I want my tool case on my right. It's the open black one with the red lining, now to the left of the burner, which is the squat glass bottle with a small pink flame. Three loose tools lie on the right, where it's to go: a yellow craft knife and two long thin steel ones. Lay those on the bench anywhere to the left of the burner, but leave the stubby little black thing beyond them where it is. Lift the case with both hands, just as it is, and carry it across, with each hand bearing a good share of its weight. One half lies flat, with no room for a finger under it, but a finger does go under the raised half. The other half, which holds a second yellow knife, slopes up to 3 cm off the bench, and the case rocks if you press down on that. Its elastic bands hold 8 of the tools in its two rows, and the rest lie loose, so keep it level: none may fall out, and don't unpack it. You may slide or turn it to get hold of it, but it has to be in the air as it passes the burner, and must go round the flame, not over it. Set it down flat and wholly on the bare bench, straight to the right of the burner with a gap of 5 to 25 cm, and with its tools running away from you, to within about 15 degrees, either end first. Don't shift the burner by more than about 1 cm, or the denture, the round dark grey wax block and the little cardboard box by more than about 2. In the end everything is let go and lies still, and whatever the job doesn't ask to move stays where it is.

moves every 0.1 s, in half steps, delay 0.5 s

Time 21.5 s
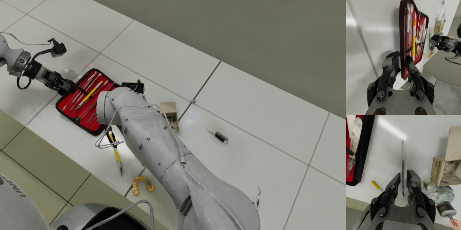C562 R472683333501597526600500497017e518608255 L415676364573567486559429461012e336617304

hold
hold
hold
R504482495
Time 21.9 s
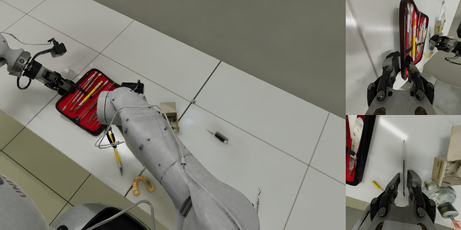C562 R472684333500597526600500497017e517608255 L415676364573567486559429461012e336617304

R507466493503500501500
R518428491507504503500
R525400484506506506500
R538378478510506508500
R545374473510506508500
R566394454508506504506
R580410443508506504506
R597438429505508504506
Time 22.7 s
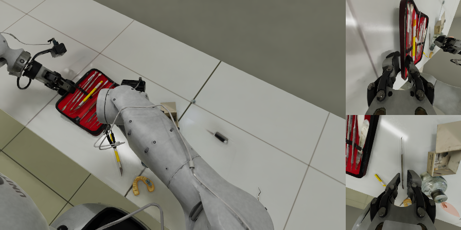C562 R474674330499596527600502496017e523605252 L415676364573567486559429461012e336617304

R601454424504506502500
R605474419501506502500
R605484416501506502500
R607494415500508500500
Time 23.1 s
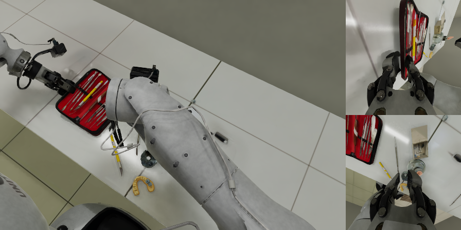C562 R484652323495595532599508492021e536597242 L415676364573567486559429461012e336617304

R605498416500508500500e511466375
R604506418497506499506
R605510419497506499506
R600520422499508498505
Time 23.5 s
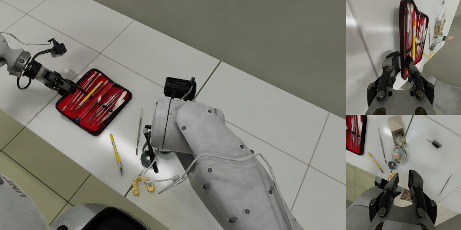C562 R505644307495594534599510488025e547591219 L415676364573567486559429461012e336617304

R600528422498510497500
R590544426494508499500
R585558430493508497500
R565580443492508496500
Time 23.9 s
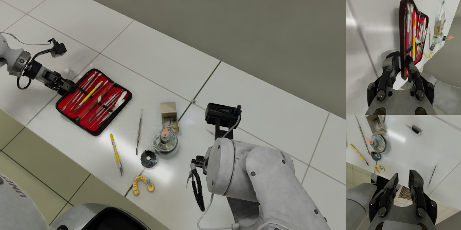C562 R526644291496594534598510486029e549585194 L415676364573567486559429461012e336617304

R551594454491506494500
R535602463491504497500
R530604469491504497500
R519580478492504498500
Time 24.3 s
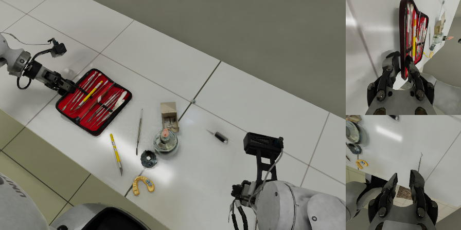C562 R545650276499594533598508482032e546580179 L415676364573567486559429461012e336617304

R512556485494502499500
R508526495
R501512494
hold
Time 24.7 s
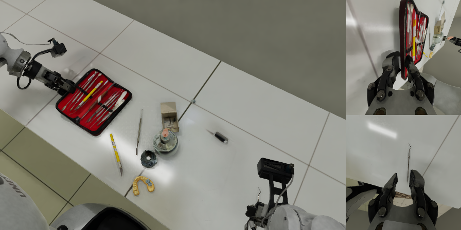C562 R554666269504596529597503478032e545581176 L415676364573567486559429461012e336617304

hold
hold
hold
R501506502
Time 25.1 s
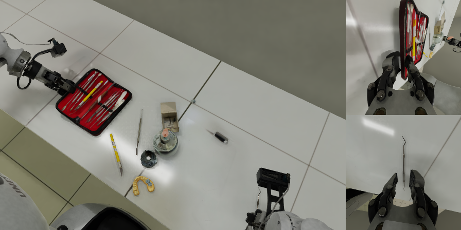C562 R557678266506597526597501476032e546584179 L415676364573567486559429461012e336617304

R502512503
R501514504
R499514503500500500490
R501514502500500500490
R500512500498500501493
R500514500
R500514500
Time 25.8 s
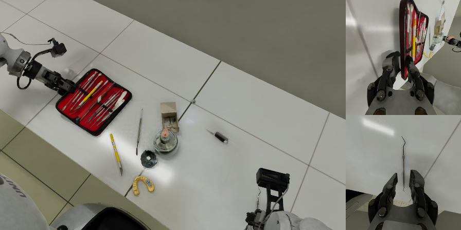C562 R558679266506596526597501476032e546584179 L415676364573567486559429461012e336617304

R499512498
R499510498
R500510500
R500508500
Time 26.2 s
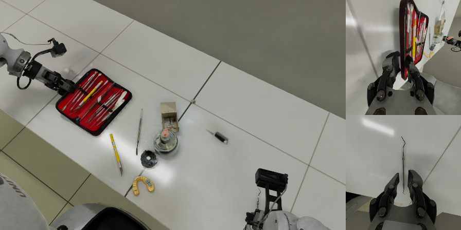C562 R558682266506597525597501476022e546585180 L415676364573567486559429461012e336617304

R498508501
R500500500
R500500500
hold
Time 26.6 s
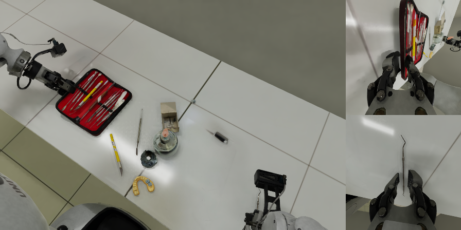C562 R558684266505597525597501476022e546586181 L415676364573567486559429461012e336617304

hold
R500502500500500500478
R500502500500500500478
R497502499500500500490
